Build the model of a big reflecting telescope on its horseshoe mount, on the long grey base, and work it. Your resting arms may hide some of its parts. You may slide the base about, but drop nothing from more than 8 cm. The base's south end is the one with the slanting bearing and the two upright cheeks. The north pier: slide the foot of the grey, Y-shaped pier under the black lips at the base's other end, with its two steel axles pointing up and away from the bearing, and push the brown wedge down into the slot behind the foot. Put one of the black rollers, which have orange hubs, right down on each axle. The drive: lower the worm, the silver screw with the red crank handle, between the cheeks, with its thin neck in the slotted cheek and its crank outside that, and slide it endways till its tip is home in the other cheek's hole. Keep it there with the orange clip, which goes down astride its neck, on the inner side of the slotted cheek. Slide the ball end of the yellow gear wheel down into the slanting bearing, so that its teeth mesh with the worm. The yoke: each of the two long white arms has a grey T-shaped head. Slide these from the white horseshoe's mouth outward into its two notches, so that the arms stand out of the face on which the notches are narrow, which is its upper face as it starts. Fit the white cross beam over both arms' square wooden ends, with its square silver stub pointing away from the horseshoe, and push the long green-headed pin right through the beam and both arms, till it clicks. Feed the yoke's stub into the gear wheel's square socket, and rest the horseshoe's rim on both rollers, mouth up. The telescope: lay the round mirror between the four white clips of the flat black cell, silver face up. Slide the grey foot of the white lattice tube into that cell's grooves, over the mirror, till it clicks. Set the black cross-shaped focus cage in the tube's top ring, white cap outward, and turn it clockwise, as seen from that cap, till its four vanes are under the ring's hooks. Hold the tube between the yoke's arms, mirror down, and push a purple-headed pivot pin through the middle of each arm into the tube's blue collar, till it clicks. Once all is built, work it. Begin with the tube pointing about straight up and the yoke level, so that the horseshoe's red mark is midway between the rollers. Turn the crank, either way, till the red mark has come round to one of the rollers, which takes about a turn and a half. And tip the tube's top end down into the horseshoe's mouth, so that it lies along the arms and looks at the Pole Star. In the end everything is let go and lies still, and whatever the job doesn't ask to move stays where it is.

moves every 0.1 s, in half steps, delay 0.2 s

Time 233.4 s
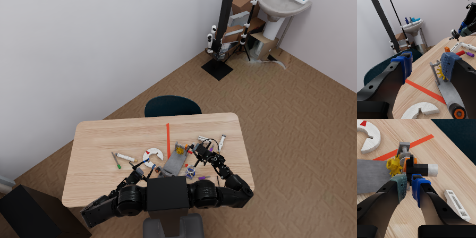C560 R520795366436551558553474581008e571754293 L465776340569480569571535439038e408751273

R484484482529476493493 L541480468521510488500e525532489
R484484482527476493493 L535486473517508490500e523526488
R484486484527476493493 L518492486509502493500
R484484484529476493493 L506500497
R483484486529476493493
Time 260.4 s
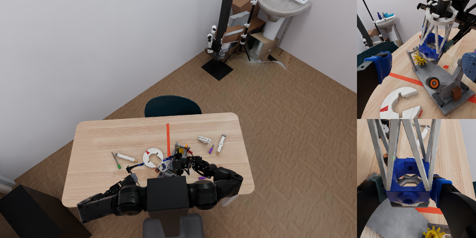C560 R482797346415550517491454588048e565758308 L458787332578495563562525425090e403744276

L484538484481464494500
L482538484481464494500
L481540486481462494500
L479540486481462494500
L481540486483462494500
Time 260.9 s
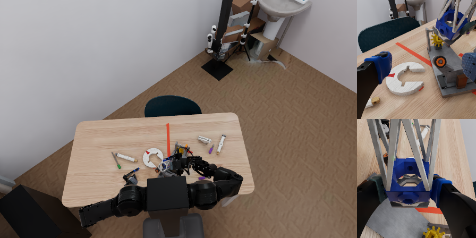C560 R482797346415550517491454588048e565758308 L452795330553504584583513446090e406747271

L479540488482460496500
L479542488483460494500
L477542488483462494500
L475544487482460496500
L473546487482460496500e536524463
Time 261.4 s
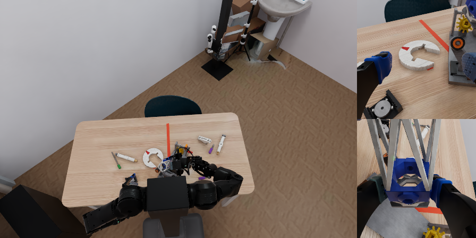C560 R482797346415550517491454588048e565758308 L447804329524515596597503475090e410751266

L473548485482460496500e540526462
L470550481482460496500
L470552481483460494500
L468554483484460496500
L467554485484462496500
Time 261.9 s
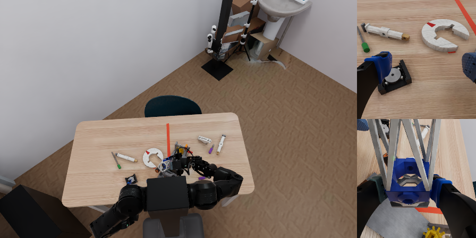C560 R482797346415550517491454588048e565758308 L440815326493528596600499508090e418757260

L479538488490474497500
L483530492492480497500e531516487
L481530492492482499500
L481528490494482497500
L487526489494484497500
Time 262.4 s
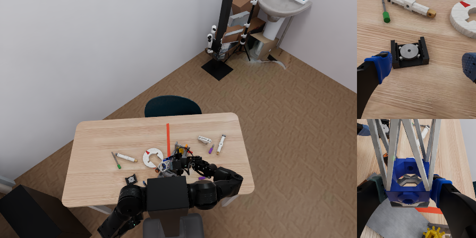C560 R482797346415550517491454588048e565758308 L434824325472536589595499530090e425762257

L489518493496488500500
L490514495496492500500
L490514497496492500500
L490514497496492500500
L490514497496492498500
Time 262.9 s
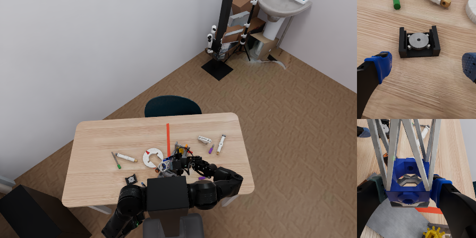C560 R482797346415550517491454588048e565758308 L432829322466540585593499538090e429764257

L488516497498490498500e519508496
L492510497498494500500e519506494
L498506496
L500502496
L501502494
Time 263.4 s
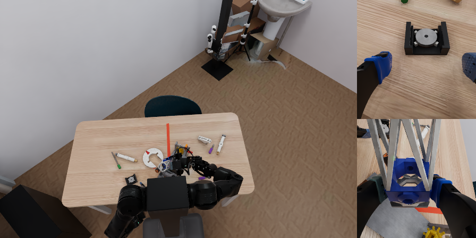C560 R482797346415550517491454588048e565758308 L430831323462542583591499542090e431766257

L499502494
L499502494
L498502496
L498502496
L499502494
L498502496
L498502496
L500502496
L500502496
L500502496
L495508510
L492512519502500498500
L489512525
L492508523
L492506517
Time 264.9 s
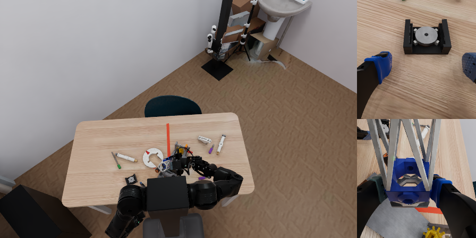C560 R482797346415550517491454588048e565758308 L429833324463542583591498542090e432767258

L492506515
L492506515
L492506515
L494506516
L495506512
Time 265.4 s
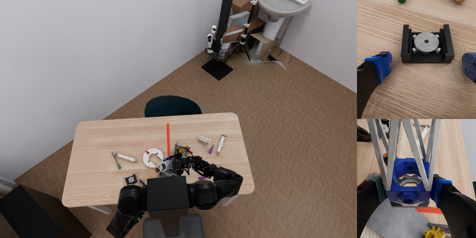C560 R482797346415550517491454588048e565758308 L428835328463542583591498542090e432768261

L497502506
hold
L500500500500498500460
L500502500500498500460
L500502500500500500460
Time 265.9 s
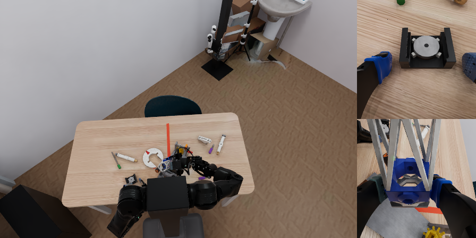C560 R482797346415550517491454588048e565758308 L427835329463541583591498542077e432769263

L498500500500500500460
L498500500500500500460
L498500500500500500460
hold
hold
